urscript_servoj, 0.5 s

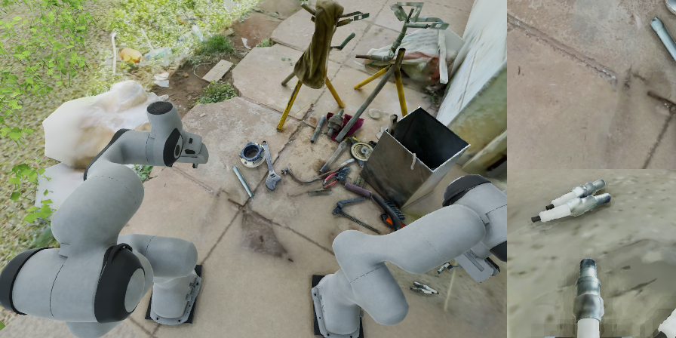R joints -63 41 -7 -109 -5 113 -147, 145 -760 28, -36 50 -79, 81 59 1, 13. L joints -1 -38 0 -158 -1 120 44, 333 299 324, 1 -1 -100, 2 -100 1, 78. Camera -196 8 1134, 55 3 -83, 8 -100 1
servoj([-1.0957, 0.7082, -0.1177, -1.9106, -0.0910, 1.9713, -2.5624]) # right
rq_move(213) # right
servoj([-0.0089, -0.6665, 0.0004, -2.7517, -0.0155, 2.0929, 0.7675]) # left
rq_move(0) # left

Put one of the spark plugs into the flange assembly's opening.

servoj([-1.1240, 0.6065, -0.0880, -1.9386, -0.1182, 1.8955, -2.5536]) # right
rq_move(235) # right
